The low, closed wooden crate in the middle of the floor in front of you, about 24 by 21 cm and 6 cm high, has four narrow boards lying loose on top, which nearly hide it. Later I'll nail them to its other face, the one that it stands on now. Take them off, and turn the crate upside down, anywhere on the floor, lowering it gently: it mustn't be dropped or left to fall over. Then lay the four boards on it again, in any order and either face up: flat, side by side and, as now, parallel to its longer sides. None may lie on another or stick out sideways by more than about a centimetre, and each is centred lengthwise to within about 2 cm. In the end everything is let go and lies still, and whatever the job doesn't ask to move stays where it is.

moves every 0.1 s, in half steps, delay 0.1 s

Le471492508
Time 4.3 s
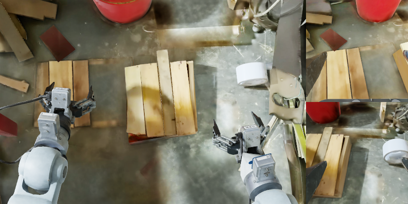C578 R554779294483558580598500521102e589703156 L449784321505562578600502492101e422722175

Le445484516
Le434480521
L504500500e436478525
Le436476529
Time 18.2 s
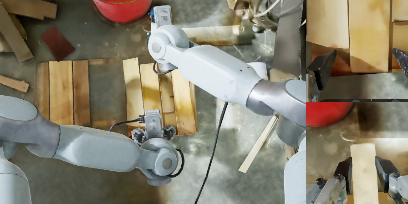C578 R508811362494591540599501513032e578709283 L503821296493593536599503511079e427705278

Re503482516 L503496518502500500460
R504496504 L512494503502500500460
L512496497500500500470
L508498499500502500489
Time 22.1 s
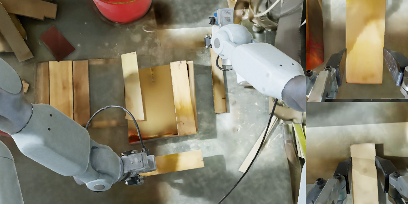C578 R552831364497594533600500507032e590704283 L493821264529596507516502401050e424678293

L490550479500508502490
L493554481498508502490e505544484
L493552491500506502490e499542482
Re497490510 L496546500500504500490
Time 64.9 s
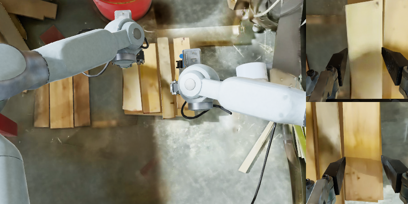C578 R526808319496598518600502509051e605697279 L485813340496600506600503506047e429679294

hold
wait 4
R500508498 L502508498
R500518498 L502518496
R502522496 L503524492
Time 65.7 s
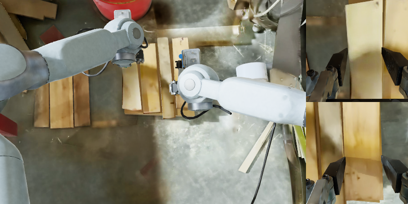C578 R525810319495598519600503509051e604698279 L486814341497600507600503506047e429680294

R504522496500502498490 L501524492e503532488
R504518498 L500516496e499530488
R502514498 L502512496
R502506500500502500514 L498506500498500502514
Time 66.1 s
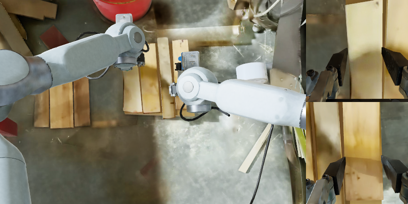C578 R525813318496598519600502508051e604699279 L486817340496600507600503506047e430683293

R502504500500500500508 L500502500498500502506
R502502498498500500505
R504502498 Le494508496
Le494508496
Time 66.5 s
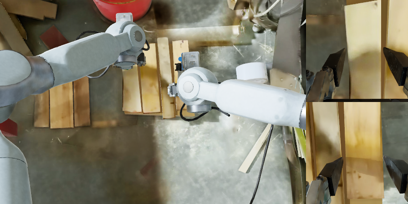C578 R526813318496598518600503508059e603699279 L486817341496600506600504505053e430684293

L500502496
L498502496
L498502496
L498502496
L498502496
L498502496
hold
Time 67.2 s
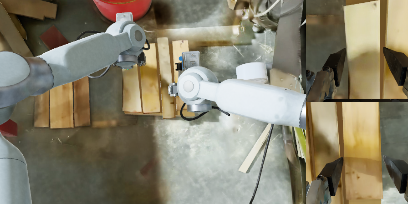C578 R526813318496598518600502508059e603699279 L486817340496600506600504506053e430685292

hold
L502498506
L502496506
L502496506
L502498504
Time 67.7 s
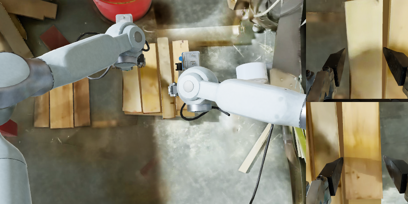C578 R526813318496598518600502508059e604699279 L485818340496600505600504506053e430685292

L502498504
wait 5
R500480500 L502480500
R500458500 L500458500
R512432497502500500521 L487432491502500498527
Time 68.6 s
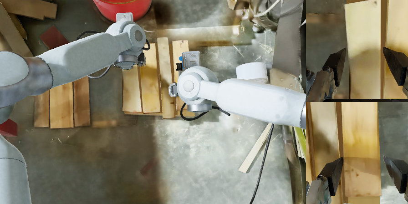C578 R526810318497598517600502508059e606697278 L485814340495600506600504506053e427682292

R525416488502500502521 L471420480500500498527
R542422477502500502515 L459428465498502500519
R550434472502500502505 L455438461500502500506
R542456475 L461460461e436480473
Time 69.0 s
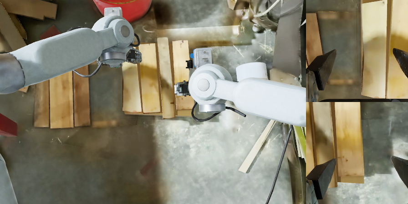C578 R536795313497598518600502507080e616690275 L476799335495600507600504506080e415674290

R527470482 L470474470e454492474
R511484491 L491490481
R502494498 L497498490
L500500494
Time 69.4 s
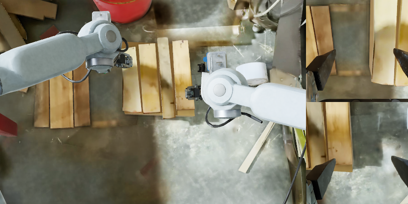C578 R539792311497598518600502508080e620687272 L474796332496600506600504506080e409672287

L498502496
L498502496
L498502496
L498502498
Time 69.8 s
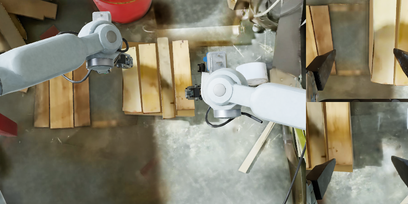C578 R539792311496598518600502508080e620687272 L474796332496600506600504505080e409672287

L498502498
hold
hold
hold
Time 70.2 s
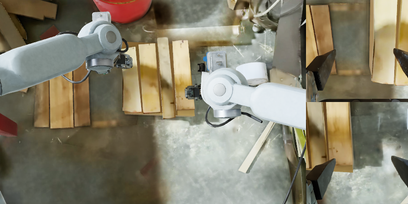C578 R539792312496598518600502507080e620687272 L473796332496600506600504506080e409672287

hold
hold
hold
hold
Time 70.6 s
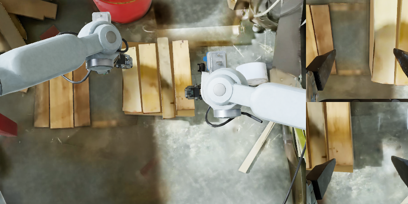C578 R539792312496598518600502507080e620687272 L473796332496600506600504506080e409672287

done
